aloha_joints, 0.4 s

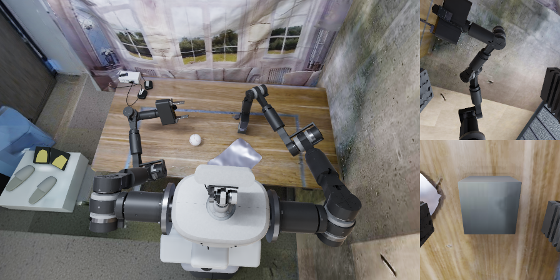R joints -31 93 49 -45 33 95 -56, 621 -127 83, 0 0 -100, 100 -6 0, 80. L joints -115 -97 74 -80 -88 95 -41, 583 214 258, 12 -98 18, 43 21 88, 80. Camera -172 26 1388, 45 3 -89, 7 -100 0
[-2.010, -1.695, 1.293, -1.394, -1.544, 1.659, -0.712, 1.00, -0.545, 1.621, 0.848, -0.780, 0.580, 1.665, -0.981, 1.00]

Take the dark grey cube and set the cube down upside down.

done
